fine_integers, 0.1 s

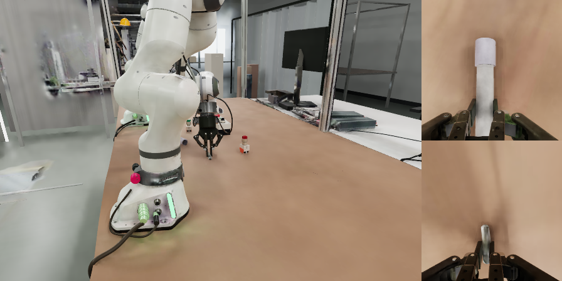R 240 -176 17, -3 -31 -95, 99 -12 0, 15. L 123 100 22, 12 -28 -95, -91 -41 0, 27. Camera -50 -1213 454, 26 91 -33, 96 -28 -1
23978,-17558,1650,21758,19295,-3455,1467,12287,9976,2200,24755,-16029,3802,2719

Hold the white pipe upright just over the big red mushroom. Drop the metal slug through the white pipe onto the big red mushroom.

23964,-17553,1647,21763,19303,-3437,0,12288,9975,2200,24753,-16024,3817,48
